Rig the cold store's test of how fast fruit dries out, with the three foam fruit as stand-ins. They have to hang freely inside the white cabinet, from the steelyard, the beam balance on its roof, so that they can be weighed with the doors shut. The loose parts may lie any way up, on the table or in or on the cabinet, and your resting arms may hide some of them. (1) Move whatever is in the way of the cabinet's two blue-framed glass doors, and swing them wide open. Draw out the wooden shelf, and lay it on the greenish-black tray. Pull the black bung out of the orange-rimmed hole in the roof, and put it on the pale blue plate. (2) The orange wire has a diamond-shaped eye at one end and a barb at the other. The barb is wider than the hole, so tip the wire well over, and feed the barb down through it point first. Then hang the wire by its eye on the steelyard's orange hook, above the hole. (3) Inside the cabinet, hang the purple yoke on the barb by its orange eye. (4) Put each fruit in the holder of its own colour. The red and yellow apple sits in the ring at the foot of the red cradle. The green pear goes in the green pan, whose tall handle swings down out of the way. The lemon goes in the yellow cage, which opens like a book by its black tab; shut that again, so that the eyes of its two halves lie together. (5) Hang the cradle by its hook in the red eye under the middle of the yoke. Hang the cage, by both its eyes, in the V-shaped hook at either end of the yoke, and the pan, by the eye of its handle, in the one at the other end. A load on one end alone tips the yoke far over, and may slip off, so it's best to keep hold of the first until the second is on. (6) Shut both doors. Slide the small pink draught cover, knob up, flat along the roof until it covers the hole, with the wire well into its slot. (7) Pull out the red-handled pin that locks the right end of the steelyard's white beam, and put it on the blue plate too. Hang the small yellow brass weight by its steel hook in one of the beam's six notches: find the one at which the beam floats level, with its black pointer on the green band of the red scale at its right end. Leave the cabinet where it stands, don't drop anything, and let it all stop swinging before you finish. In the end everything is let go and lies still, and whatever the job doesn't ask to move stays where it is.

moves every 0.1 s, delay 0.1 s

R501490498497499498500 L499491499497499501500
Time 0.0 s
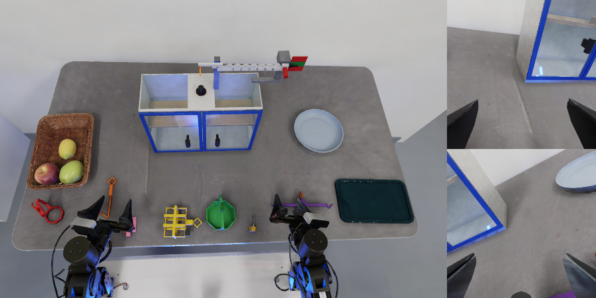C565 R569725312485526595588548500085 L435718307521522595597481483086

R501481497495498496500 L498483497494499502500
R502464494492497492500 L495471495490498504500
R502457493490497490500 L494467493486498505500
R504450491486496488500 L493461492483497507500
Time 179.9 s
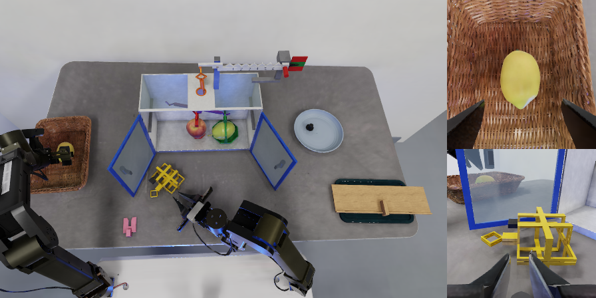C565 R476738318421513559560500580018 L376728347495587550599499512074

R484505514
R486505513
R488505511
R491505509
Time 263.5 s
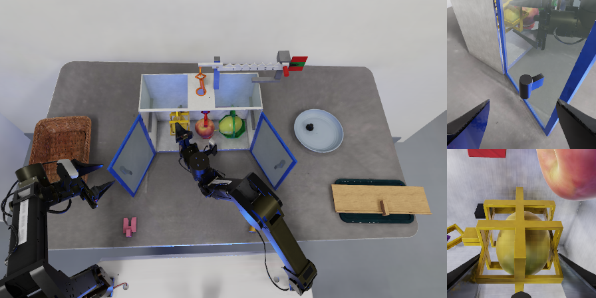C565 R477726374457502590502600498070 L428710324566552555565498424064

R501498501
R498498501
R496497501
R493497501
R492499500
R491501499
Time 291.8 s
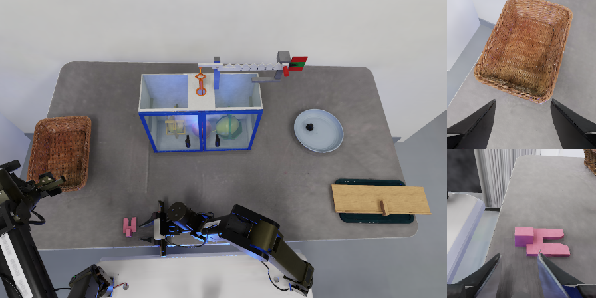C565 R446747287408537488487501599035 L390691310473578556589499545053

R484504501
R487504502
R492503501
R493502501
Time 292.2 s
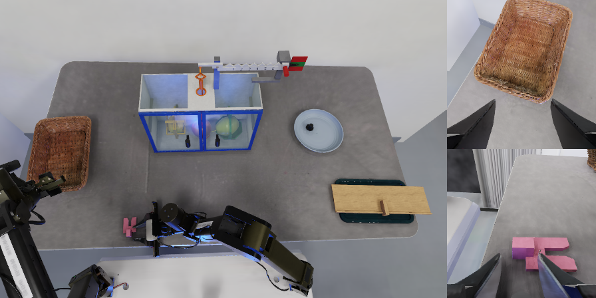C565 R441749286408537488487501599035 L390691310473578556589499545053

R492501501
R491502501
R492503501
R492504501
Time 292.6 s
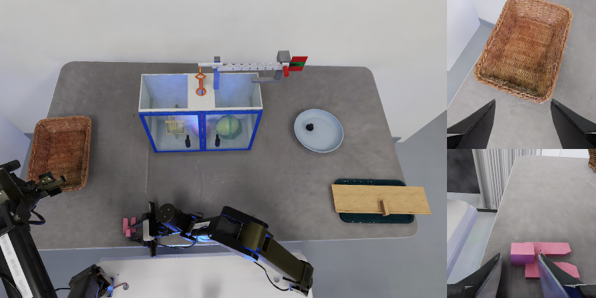C565 R439749286408537488487500599035 L390691310473578556589499545053

R495504501
R498504500
R499503500
R499504500
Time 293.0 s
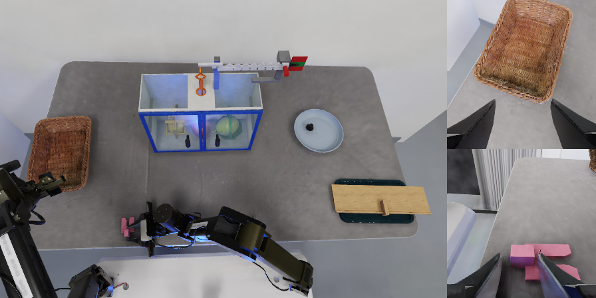C565 R437749286408536488487500599035 L390691310473578556589499545053

R500504501
R501503501
R501503500
R501504500
R501504501
R501503501
R501503501
R501504501
R501504501
R501504501
R500502501
R499500501
R496500501
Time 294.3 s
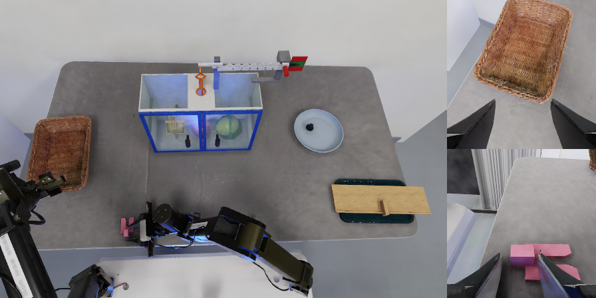C565 R436749286408537488487500599035 L390691310473578556589499545053

R494501501
R496501501
hold
hold
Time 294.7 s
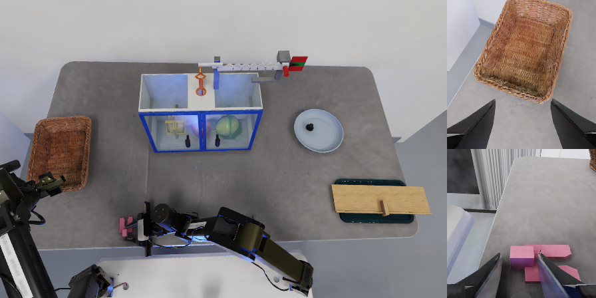C565 R435749287408537488488501599035 L390691310473578556589499545053

hold
R499499500
R498497500
R499497500
R499498500
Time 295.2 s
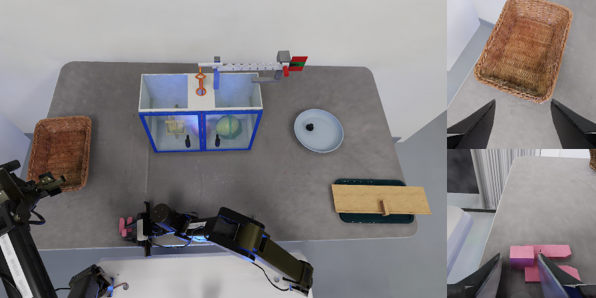C565 R435749287408538488488501599035 L390691310473578556589499545053

R500498500
R500497500
R500497500
R500498500
R500498500
R500497500
R500497500
R500498500
R500498500
R500497500
R500498500
R500498500500500500465
R500497500500500500465
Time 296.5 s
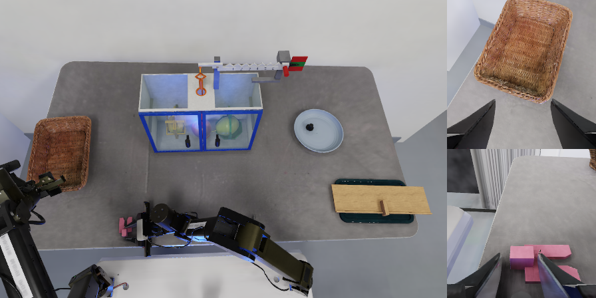C565 R435749287408538489488501599028 L390691310473578556589499545053

R500498499500500500480
R500498499500500500480
R500498500500500500480
R500498500
R500498499
R500498500
R500498500
R500498500
R500498500
R500498499
R500498500
hold
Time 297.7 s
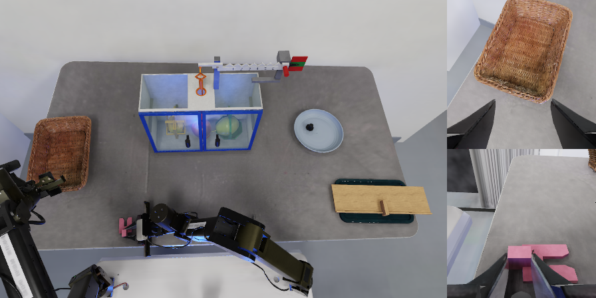C565 R435749287408538489489501599021 L390691310473578556589499545053

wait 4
R500492500
R500485500
R500474501
R500468502
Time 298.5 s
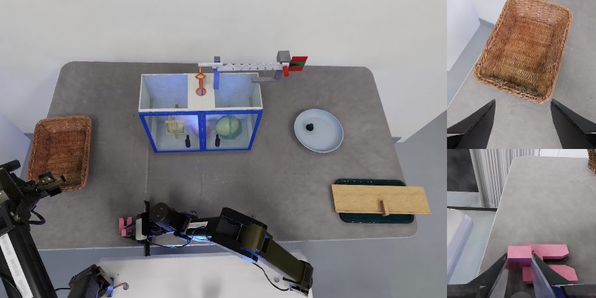C565 R435746287409539489489501599022 L390691310473578556589499545053

R505460508501505498490
R509455515501508496490
R516449528503515493490
R523448536504519491490
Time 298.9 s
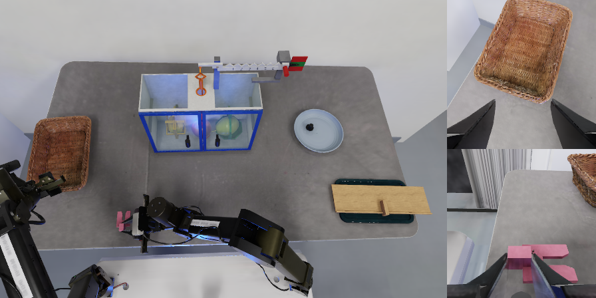C565 R437731290410543495495501600022 L390691310473578556589499545053

R527448542504521490490
R527449542504520491490
R527450541504520493490
R527450541504519494490
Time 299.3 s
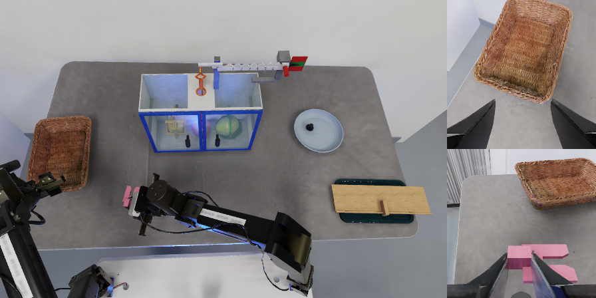C565 R446711305417552520519494598022 L390691310473578556589499545053

R527448542504519496490
R528448543505519498490
R528450545505519501490
R529451547505519503490
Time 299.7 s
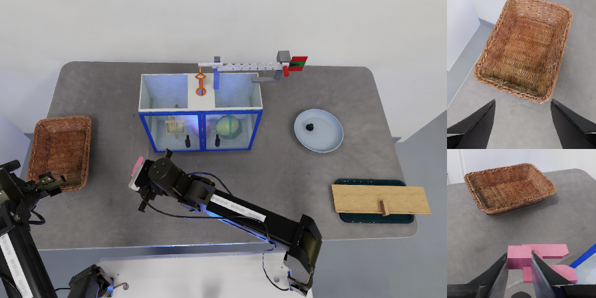C565 R455691321426553541541487590022 L390691310473578556589499545053

R531454550504520505490
R532457552504520506490
R534467555503520508490
R535475557502520509490
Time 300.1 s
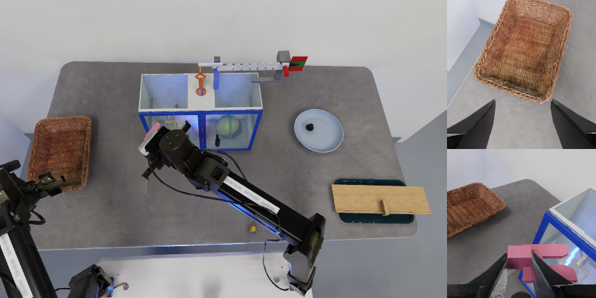C565 R466674341436546561563486576022 L390691310473578556589499545053

R533485555501518509490
R529492552500515509490
R520499541499510508490
R515502532500507507490
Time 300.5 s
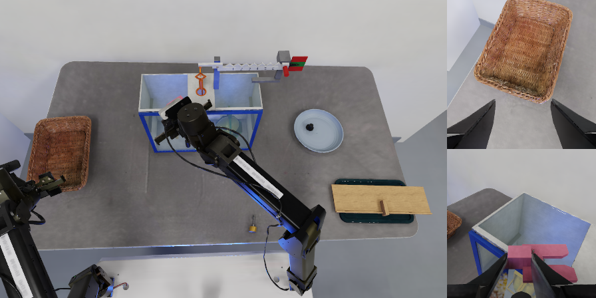C565 R478671361447542574579493561022 L390691310473578556589499545053

R507502520500504505490
R505501516501503505490
R503501511501502504490
R502500510501501503490
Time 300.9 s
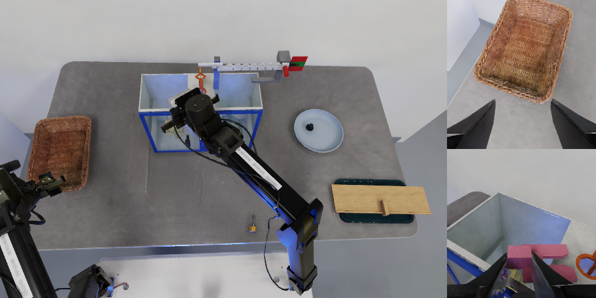C565 R482673369450541576583498555022 L390691310473578556589499545053

R500500506
R499500505
R499497503
R499496503
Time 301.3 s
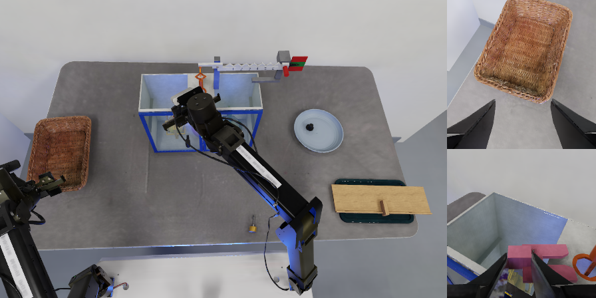C565 R483674370450541577584499555022 L390691310473578556589499545053

R499496503
R499496503
R499496503
R499496503
R499497502
R499497501
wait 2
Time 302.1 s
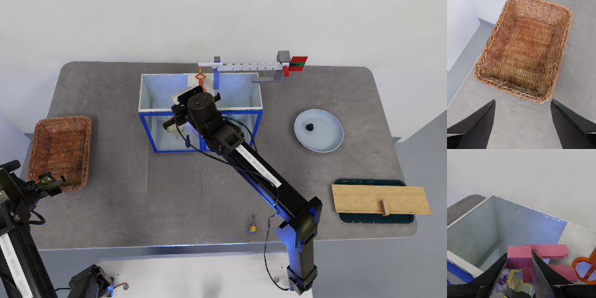C565 R482673371450540577584499555022 L390691310473578556589499545053

hold
R504503501501501500490
R508506501
R511507502
R511503502
R510500503
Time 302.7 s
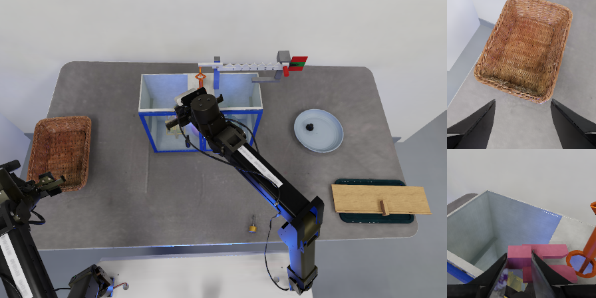C565 R485676372451540578584499554022 L390691310473578556589499545053

R509500503
R509500504
R509500504
R506500502
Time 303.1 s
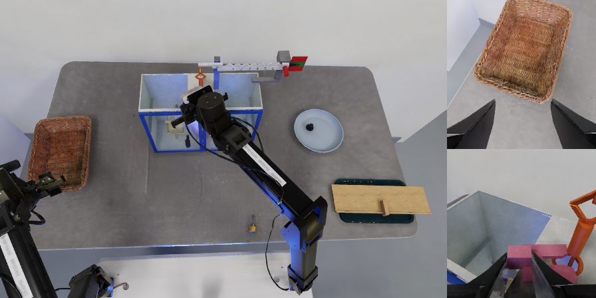C565 R488676374451539578584500554022 L390691310473578556589499545053

R505500501
R506500501
R507500502
R507500502
